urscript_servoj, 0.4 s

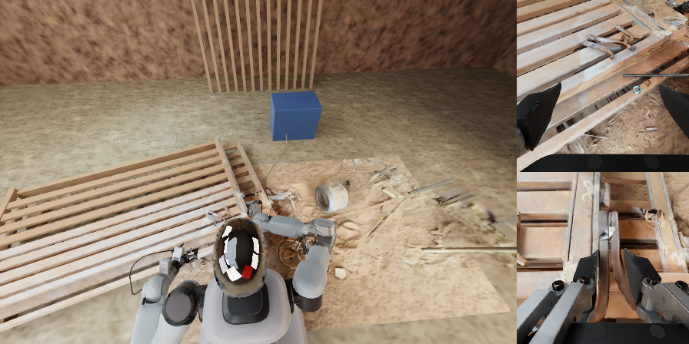R joints -1 58 -62 92 91 -12 47, 597 -19 310, 71 21 -68, 29 -96 0, 25. L joints 122 -65 -70 -136 -34 26 24, 302 327 436, 78 -23 -58, -28 -96 0, 92. Camera -100 -35 1562, 63 -4 -77, -7 -100 -1
servoj([-0.0199, 1.0161, -1.0844, 1.6058, 1.5852, -0.2087, 0.8272]) # right
rq_move(187) # right
servoj([2.1214, -1.1305, -1.2247, -2.3722, -0.5928, 0.4540, 0.4264]) # left
rq_move(0) # left

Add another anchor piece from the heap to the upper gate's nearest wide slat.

servoj([0.0300, 1.0922, -1.1064, 1.4976, 1.5440, -0.2643, 0.6655]) # right
rq_move(255) # right
